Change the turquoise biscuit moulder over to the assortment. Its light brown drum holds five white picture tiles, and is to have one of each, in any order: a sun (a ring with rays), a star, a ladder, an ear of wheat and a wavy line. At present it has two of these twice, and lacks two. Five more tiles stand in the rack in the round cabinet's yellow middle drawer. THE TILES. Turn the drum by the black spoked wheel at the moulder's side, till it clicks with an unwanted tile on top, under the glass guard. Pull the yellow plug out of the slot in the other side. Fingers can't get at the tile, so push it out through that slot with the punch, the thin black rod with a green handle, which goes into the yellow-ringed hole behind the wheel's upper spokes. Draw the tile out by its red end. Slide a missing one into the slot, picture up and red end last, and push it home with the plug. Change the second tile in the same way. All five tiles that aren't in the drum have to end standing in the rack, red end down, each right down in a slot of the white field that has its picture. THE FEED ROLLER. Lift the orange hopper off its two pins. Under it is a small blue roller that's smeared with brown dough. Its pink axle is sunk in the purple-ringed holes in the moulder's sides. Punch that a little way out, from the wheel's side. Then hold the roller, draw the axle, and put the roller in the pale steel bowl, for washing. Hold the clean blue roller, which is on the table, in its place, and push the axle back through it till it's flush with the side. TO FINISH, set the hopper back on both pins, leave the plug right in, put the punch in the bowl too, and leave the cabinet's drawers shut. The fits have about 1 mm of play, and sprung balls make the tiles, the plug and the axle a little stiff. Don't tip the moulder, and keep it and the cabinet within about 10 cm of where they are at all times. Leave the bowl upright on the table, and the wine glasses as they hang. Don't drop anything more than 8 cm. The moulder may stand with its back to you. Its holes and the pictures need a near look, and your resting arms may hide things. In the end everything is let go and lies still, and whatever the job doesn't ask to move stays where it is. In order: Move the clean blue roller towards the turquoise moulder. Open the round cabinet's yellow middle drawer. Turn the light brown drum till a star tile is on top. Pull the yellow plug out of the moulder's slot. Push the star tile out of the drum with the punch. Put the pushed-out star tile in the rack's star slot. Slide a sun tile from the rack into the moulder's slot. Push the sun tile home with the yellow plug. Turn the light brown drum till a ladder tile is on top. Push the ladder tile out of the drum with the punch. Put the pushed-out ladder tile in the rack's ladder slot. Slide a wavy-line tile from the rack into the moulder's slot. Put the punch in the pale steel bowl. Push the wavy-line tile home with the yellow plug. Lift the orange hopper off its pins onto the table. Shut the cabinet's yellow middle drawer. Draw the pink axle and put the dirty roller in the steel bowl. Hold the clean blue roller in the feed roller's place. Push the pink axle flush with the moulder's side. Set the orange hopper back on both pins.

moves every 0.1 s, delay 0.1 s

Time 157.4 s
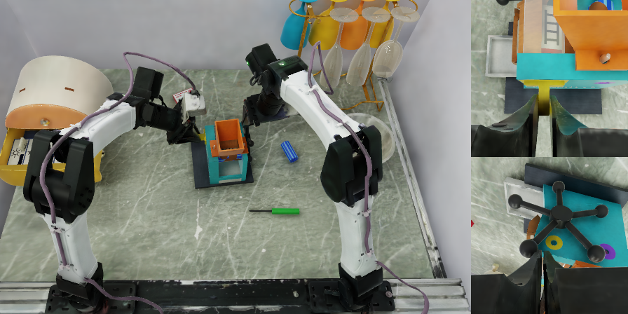C559 R514704400489597521528524407000 L483709392584553511513499401010

R505507506 L506497501502502498491
R505507506 L506497501502502498491
R505507505 L506497501502502498491
R504507503 L506497501502502498491
R502505499 L506497501502502498491
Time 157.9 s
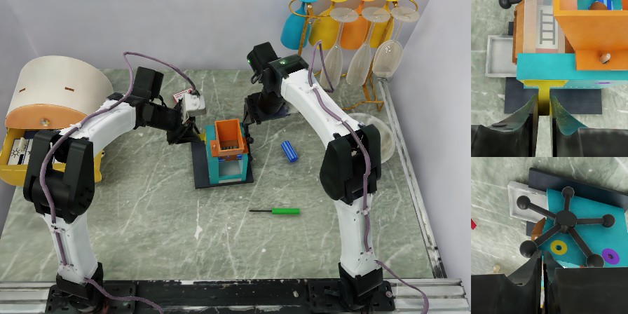C559 R515705402489597521528523407000 L483709392584553511513499401010

R500501498 L506497501502502498491
R499499498 L506497501502502498491
R499498499 L506497500502502498491
R499498499 L506497501502502498491
R498498499 L506497501502502498491
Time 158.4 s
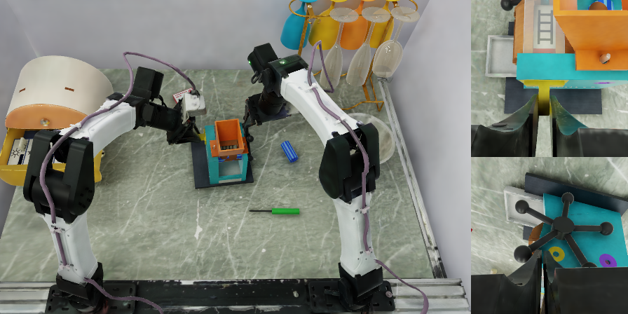C559 R515707402490598519529522407000 L483709392584553511513499401010

R498498500 L506497501502502498491
R499498500 L506497501502502498491
L506497501502502498491
L506497501502502498491
L506497501502502498491
L506497501502502498491
L506497501502502498491
R509487497 L499500499501501500491
R518476494 L492502498499500501491
R520475492 L486502497
R520476491502501502500 L479502496
R518480485502502504500 L472502496
R517489477500502505500 L467503495499499502491
R521502466497503506500 L458508493495490506491
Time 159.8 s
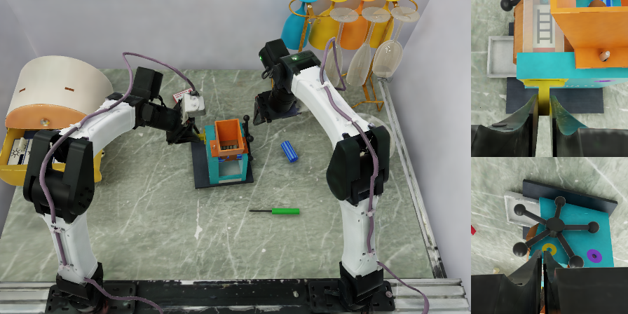C559 R522702399490598519527521406000 L482709392584553510512501401010

R524510462496505508500 L451513491493481511491
R526522451494507510500 L442519489492469516491
R524528445494509512500 L433526487491458520491
R521537439493510512534 L440534487492451517491
R518542438492511513534 L451535491496449513491
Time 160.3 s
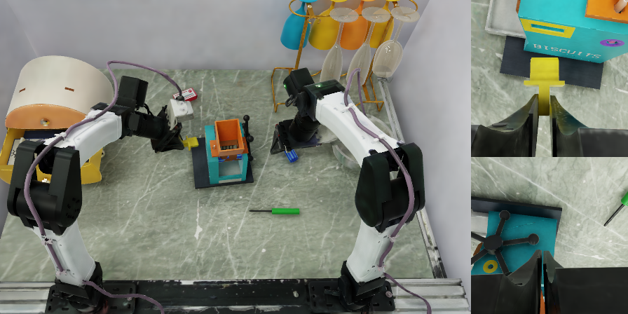C559 R533710378486599508520511403003 L470714388574563524533496406010

R515542442492511512529 L466537493500456509491
R513540446491511511500 L479538494501464506491
R509530459493509509500 L486538494501477505491
R506523468495507507500 L486536493499486504491
R502513483498505505500 L485525498500491503491
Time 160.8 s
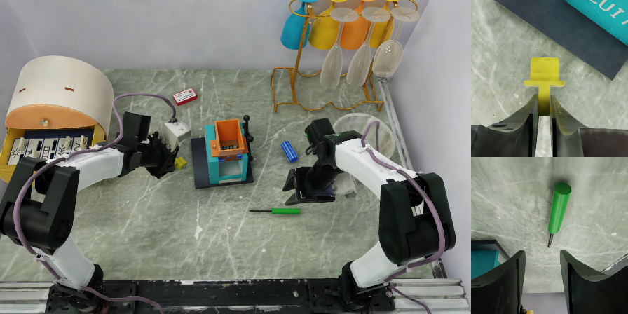C559 R541725355478598497508499400034 L463729382554572544566497425010

R500508491499504504500 L485519499499494503491
R498503497499503503500 L485512497499495503491
R499503497499503503500 L485508497500495503491
R499504495498503502500 L485509496499495503491
R499504495498503502500 L485509495499495503491
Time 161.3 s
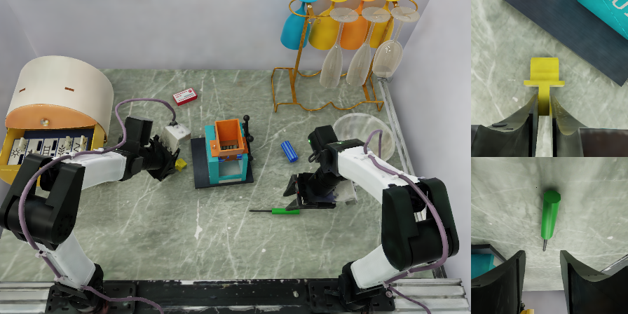C559 R542727353476597498507500400034 L463732383553571547568497427010

R500503495498503502500 L486508495498496503491
R500502496 L490504497499497502491
L493499501
L496499501
L498498500
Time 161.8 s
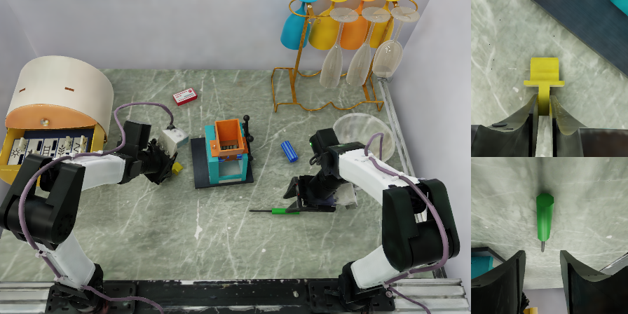C559 R542728352474597497504498400034 L460735381549573547570498429010

hold
hold
hold
hold
hold
hold
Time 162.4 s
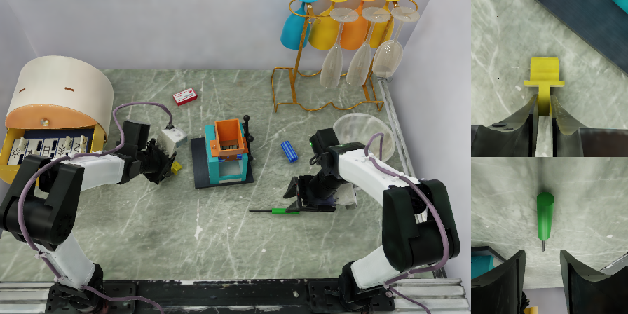C559 R541728352474596497504498400034 L460735381549573548571499429010

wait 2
R501508502501502500500 L501501499500500500523
R501515505503505501500 L501500499500500500523
R501522504502506501500 L499493495498501501520
R500524505502506501500 L497485490496501501500
R498522505501504500500 L500474490497506499500
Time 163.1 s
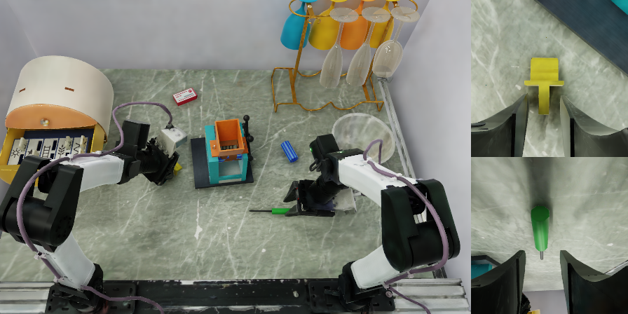C559 R542732351474596498501498400034 L460734380549574547571498429031

R497522503499503500500 L505465494499510497500
R497516502 L516461504502520492500
R498510502 L527462508504529489500
R498505502 L535461512506538484500
R499504501 L540461512508543480500
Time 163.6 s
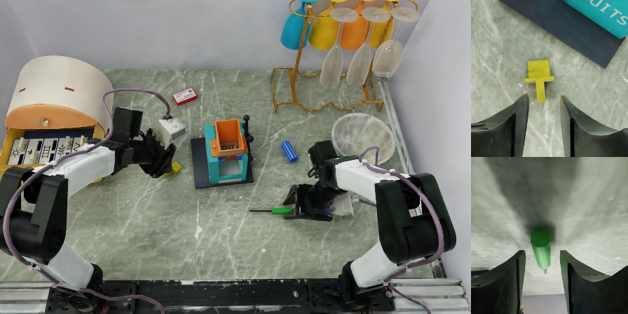C559 R542737351473596499497499400034 L462721381559569541560496420031

R499504499 L539464515509542478500
R499503498 L538464515510540476500
R499501498 L532470513509532479520
L527476513508524482520
L526490506504516488515
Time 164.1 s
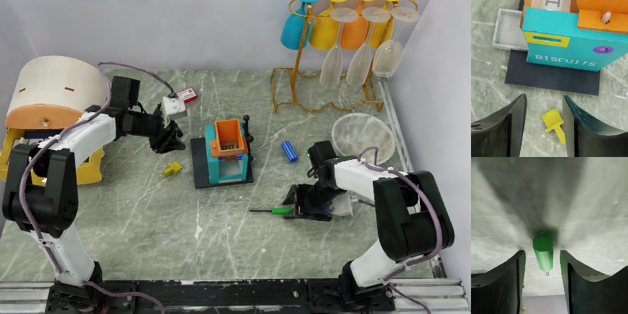C559 R542738351473596499496498400034 L473708390584550520523500403043

L527499502501511492500
L522503501499507495500
L518502501500506496500
L515499501500505496500
L512498502500504496500
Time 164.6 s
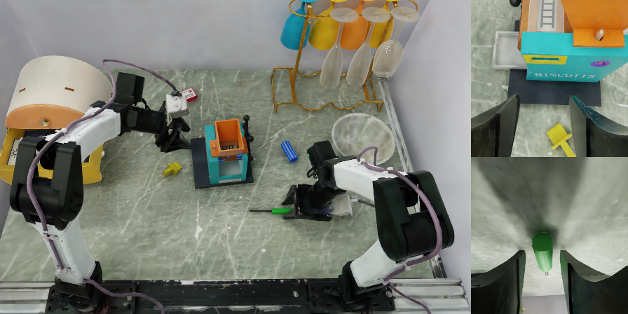C559 R542738351473596499497498400034 L476707391588545515516501401050

L511498502500504496500
L511499501499504496500
L510499500499504497500
L508499500499503498500
L504499499
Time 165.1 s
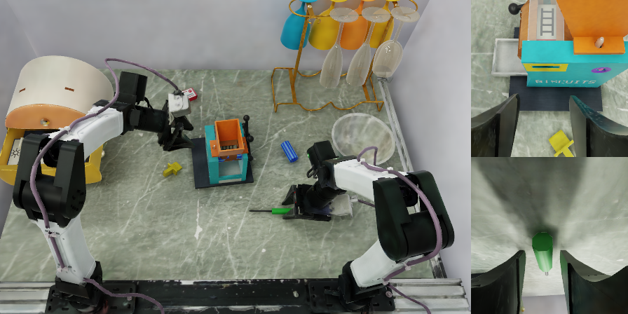C559 R542738351473596499497498400034 L479707392590542512513501401050

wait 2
L499501499
L498501499
L498501499
L498501499
L498501500
hold
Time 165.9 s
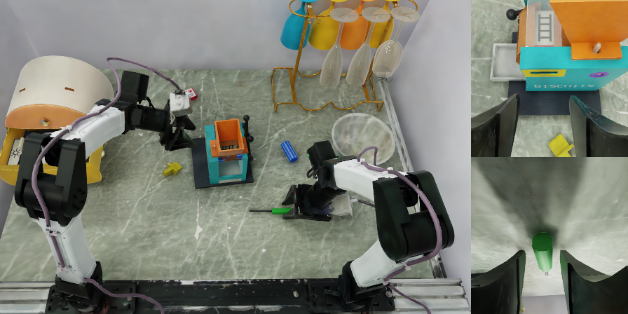C559 R542738351473596499497498400034 L480706392590541511512500401050

hold
hold
hold
hold
R500500500500500500466
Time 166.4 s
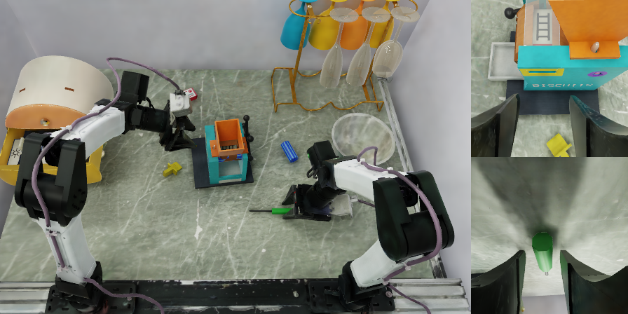C559 R542738351473596499497498400034 L480707391590542511512500401050

R500500500500500500466
R500500501500500500478
R500500501500500500486
R500500500500500500486
R500500500500500500486
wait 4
R501487496498500499490
R503474491496499499490
R503463495497499499490
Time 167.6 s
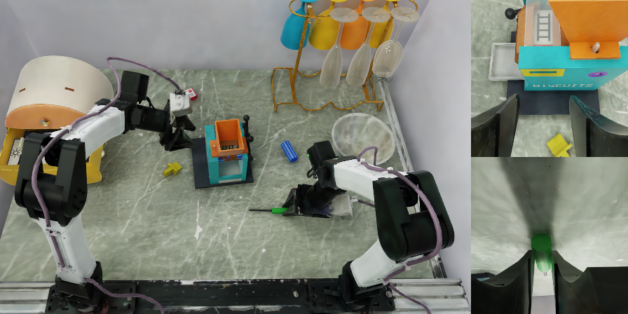C559 R542738350474596498497497400015 L480706391590542511512500401050

R502455504500498500490
R504456518502496501490
R508462525501494500490
R513462537499493500490
R518462547498492500490
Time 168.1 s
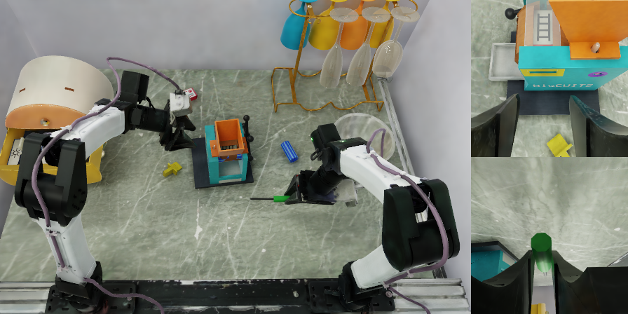C559 R542724356473596499500499400015 L480706391590542511512500401050

R519465561498491500490
R519468569500491501490
R517477569500491501490
R516484565500492501490
R514489551499493501490
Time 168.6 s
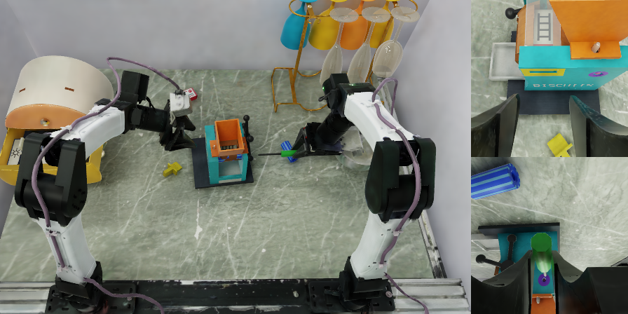C559 R547713385473596500507502400015 L480706391590542511512500401050

R512490542499494501490
R510491527499496501490
R508491519499497501490
R501493508
R494493503499499501490
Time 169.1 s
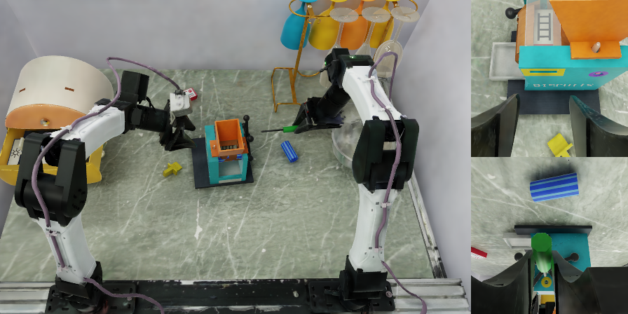C559 R549712402473596500512503401015 L480706392590542511512500401050

R487494498
R483494498
R477494497
R475494497
R484494498
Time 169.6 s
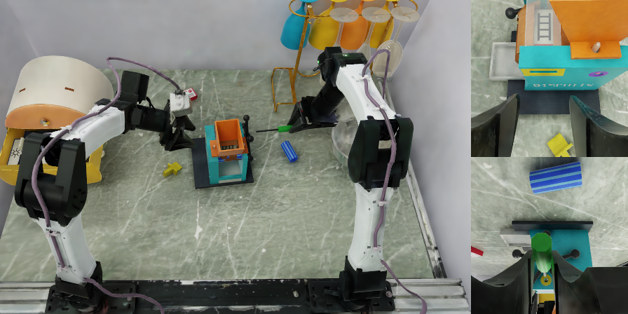C559 R544712402473596498514502401015 L480706392590542511512500401050

R493494500
R499494502
R502494503
R502494502
R502495502
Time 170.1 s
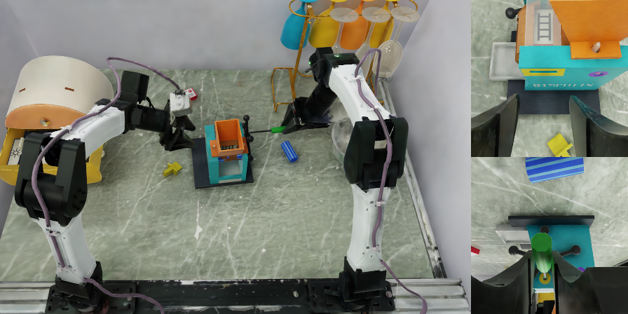C559 R541712401473596498514501401015 L480706392590542511512500401050

R502495502
R501495502
R501495501
R500495500
R500495500
R500495500
R501496500
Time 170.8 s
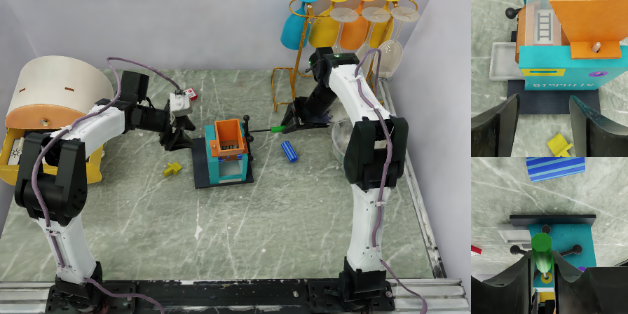C559 R541712401472596498513502401015 L480706392590542511512500401050

R501497500
hold
hold
hold
hold
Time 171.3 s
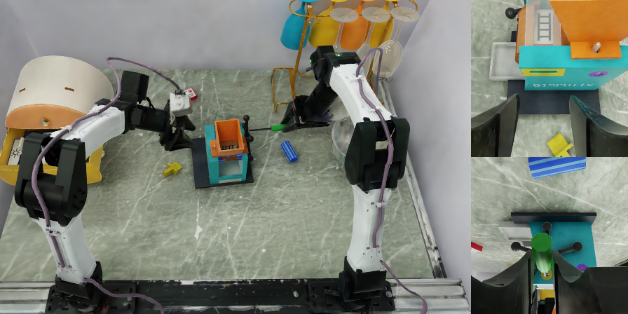C559 R541710401472596499513503401015 L480706392590542511512500401050

R497502500
R493504499
R490505498499499500490
R488506497
R489505497
R490504497
R492504497
R493503498
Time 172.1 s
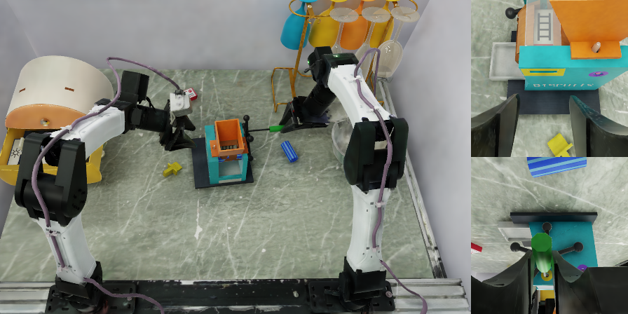C559 R540711401472596499512503401015 L480706392590542511512500401050

R494503498
R494503498
R495503498
R496503498
R498503499
R500503500
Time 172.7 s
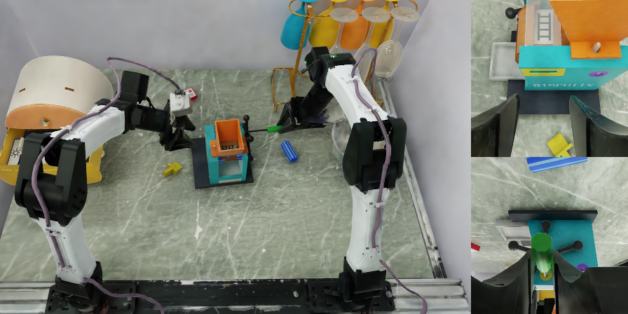C559 R538711401472596499513502401015 L480707392590542511512500401050

R501503500
R501502500
R501502500
R501502500
R500502500
R501502500
R501502500
R500502500
R500502500
R501502500
R501502500
R500502500
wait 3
R499502500
R498502500
R497503500
R496503500499499500490
R495503500
R494503500
R494501501
R495498501
R496497502
